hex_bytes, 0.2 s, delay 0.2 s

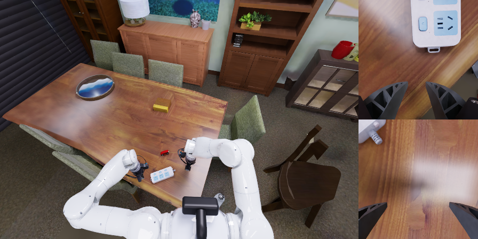R 44 1114 461, -7 99 8, 30 -6 95, 83. L -292 1128 380, 12 99 -1, 29 -5 -95, 23. Camera 1182, -2 79 62, 100 3 0

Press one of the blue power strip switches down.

8008008008008008000008878067CC806843876FFF
